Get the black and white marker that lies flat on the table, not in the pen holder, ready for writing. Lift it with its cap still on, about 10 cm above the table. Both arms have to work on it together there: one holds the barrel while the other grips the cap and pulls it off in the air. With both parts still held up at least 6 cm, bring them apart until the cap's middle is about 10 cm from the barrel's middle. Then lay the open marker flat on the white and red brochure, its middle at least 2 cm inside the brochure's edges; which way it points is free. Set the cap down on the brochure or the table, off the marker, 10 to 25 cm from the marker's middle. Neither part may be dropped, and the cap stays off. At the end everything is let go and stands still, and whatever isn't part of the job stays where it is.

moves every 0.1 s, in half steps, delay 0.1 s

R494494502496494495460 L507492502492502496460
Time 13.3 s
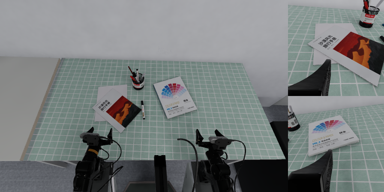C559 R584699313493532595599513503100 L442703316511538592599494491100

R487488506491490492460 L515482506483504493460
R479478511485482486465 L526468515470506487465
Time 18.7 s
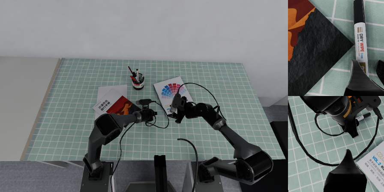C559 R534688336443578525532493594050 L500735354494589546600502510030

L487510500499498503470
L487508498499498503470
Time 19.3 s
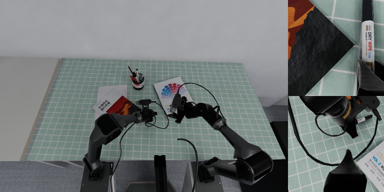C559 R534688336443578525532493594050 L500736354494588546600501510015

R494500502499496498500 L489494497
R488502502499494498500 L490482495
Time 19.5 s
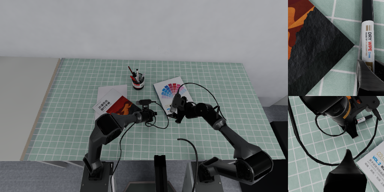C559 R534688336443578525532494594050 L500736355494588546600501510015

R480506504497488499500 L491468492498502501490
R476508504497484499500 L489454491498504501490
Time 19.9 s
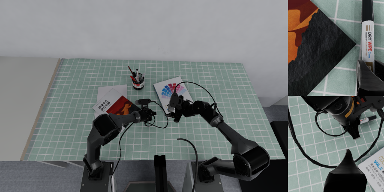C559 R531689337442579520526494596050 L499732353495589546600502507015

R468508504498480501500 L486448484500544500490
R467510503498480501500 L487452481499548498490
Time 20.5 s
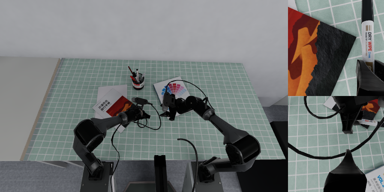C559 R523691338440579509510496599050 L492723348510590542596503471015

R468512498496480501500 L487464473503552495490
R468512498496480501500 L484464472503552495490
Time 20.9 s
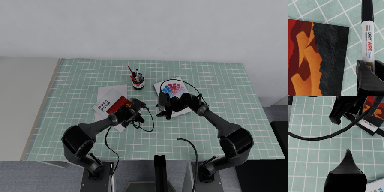C559 R517693339439579501499498600050 L488719343522591536583502445015

R469512496496482501500 L484468470504550492490
R469512496497482503500 L483470468503550495490
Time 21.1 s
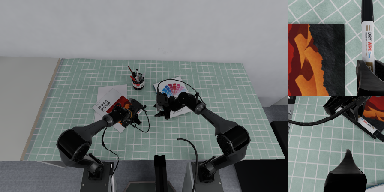C559 R514695339439579496492499600050 L486717340529590531572500431015

R469514496497480503500 L482472466501552496490
R471512495497482503500 L482474464501550496490
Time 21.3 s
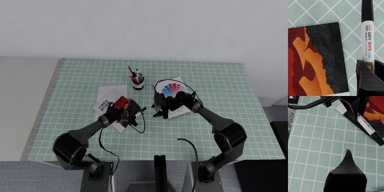C559 R512696339438578493489499599050 L484715338533590528565500424015

R479508494499486503500 L491478473501536496490
R484506495499488503500 L494478477503532495490
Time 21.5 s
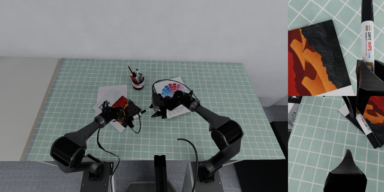C559 R510697339438578490484500599050 L482714335536590523554499416015

R485506494499490503500 L495478479501528496490
R485506494498490501500 L493478479501528496490
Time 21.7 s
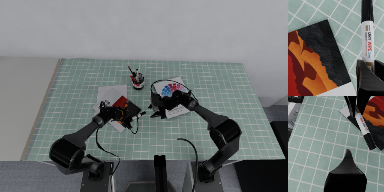C559 R508698339438577488481500598050 L481713334538590520548499412014

R485506494498492501500 L496480480501524496490
R492504496498494501500 L500482487503516495490
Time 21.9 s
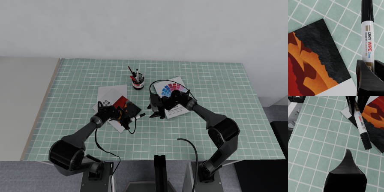C559 R507698338438577486478500598050 L479713332540590517541499409014

R492504496498494501500 L503482489503516495490
R490504495499494503500 L500480487501516496490
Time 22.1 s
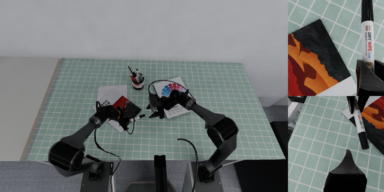C559 R506699338438577485476500597050 L478712332541590516537499407014

R488504496499492503500 L499480485501520496490
R490504495499492503500 L502480487500518494490
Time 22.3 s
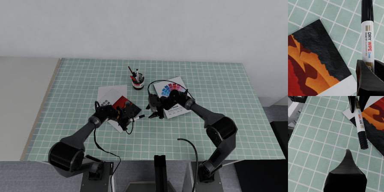C559 R505699338438577484475500597050 L478712331541590514534499406014

R494502496 L506480494502512493490
R499500496 L510480499502506493490
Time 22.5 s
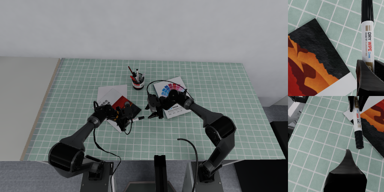C559 R504700338438576482473500596050 L477712330542590511529498404014

R499498496 L511480501503502495490
L509480501503502495490
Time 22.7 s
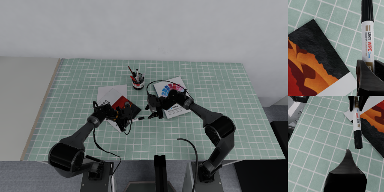C559 R504700338438576482473500596050 L477712329542590511528498404014

L509480503503502495490
L509484503
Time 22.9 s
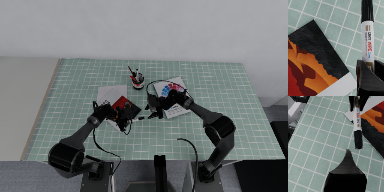C559 R504700338438576482472501596050 L477711329543590511528498404014

L507490502
L503496501
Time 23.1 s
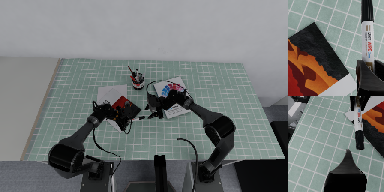C559 R504700338438576481472501596050 L478709330544589511528498404014

hold
hold
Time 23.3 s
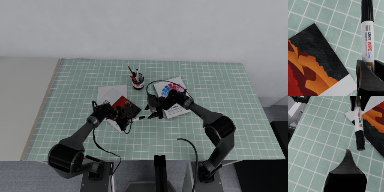C559 R504700338438576481472501596050 L478709330544589511528498404014

hold
R496518499
R489538497
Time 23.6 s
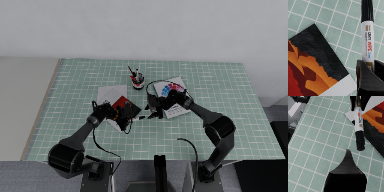C559 R504700338438576481472501596050 L478709330544589511528498404014

R475552496500502500500
R466560492
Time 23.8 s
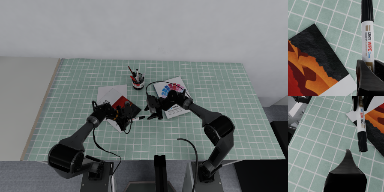C559 R503702337438576480471502596050 L478709330544589511527498404014

R465544495
R469528496
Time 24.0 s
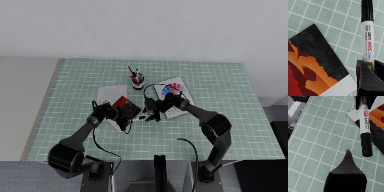C559 R500706336438576480471502596050 L478709330544589511527498404014

R478516499500504500492
R484508501500504500492
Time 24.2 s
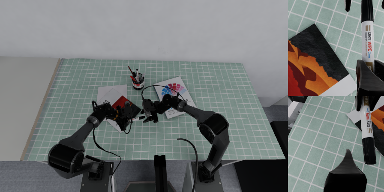C559 R497708335438576480471502596048 L478709330544589511527498404014

R491504505500506500460
R496504506502506499460
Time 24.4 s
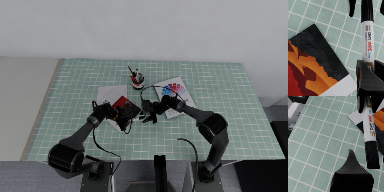C559 R496709334438575479471502596035 L478709330544589511527498404014

R498502507502504499473
R500504506502504499485
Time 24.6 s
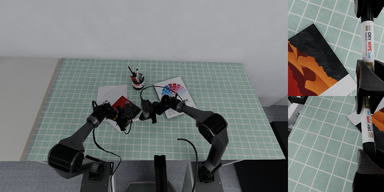C559 R496709335438575480472502596016 L478709329544589511527498404014

R500504506502504499485
R500504506502504499485
R509502508
R520502508
R534504512
R542504513
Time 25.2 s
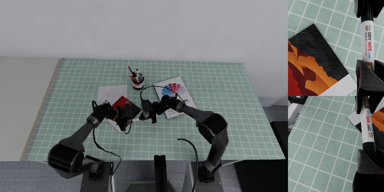C559 R496709335437575480472502596016 L478709329545589511527498404014

R547504516
R544506517 L497502499
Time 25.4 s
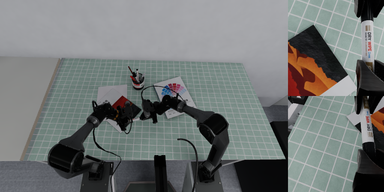C559 R497708335436575481472501596016 L479709329545588511527498404014

R546508516 L493504498
R547512516498502494490 L489506497
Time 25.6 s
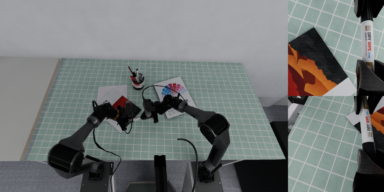C559 R498708335435574481472500596016 L480708330547588511528498404014

R550512517498502494490 L487508498
R553514518498504494490 L487508498
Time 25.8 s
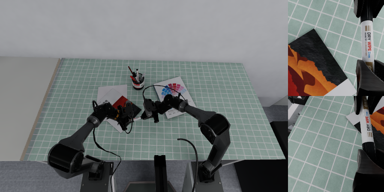C559 R498707335435574481472500596016 L480708330547587511528497404014

R557514519500504494490 L485510499500500506490
R559516520499504492490 L480512498500500506490
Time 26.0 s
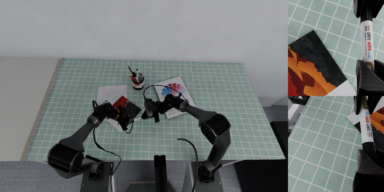C559 R499707335434573480471500596016 L481707330548587512528497404014

R555516520499504492490 L478512497501500508490
R532510508500500494490 L487510494
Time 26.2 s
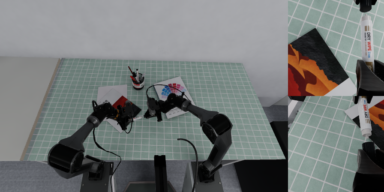C559 R504708338436574482474501597016 L479708331546588512528499404014

R514504497 L498506494
R509502495 L501504496
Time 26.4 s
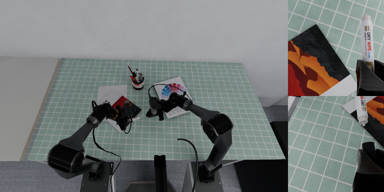C559 R506709339436575483475501597016 L478709330544589512528499404014

R509500495 L503502495
R509500495 L503500497
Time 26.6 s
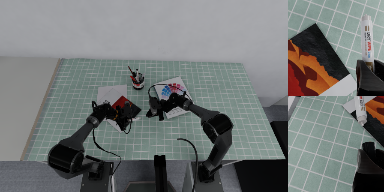C559 R506709339437575483475501597016 L478709330544589512528499404014

R509500495
R505500496
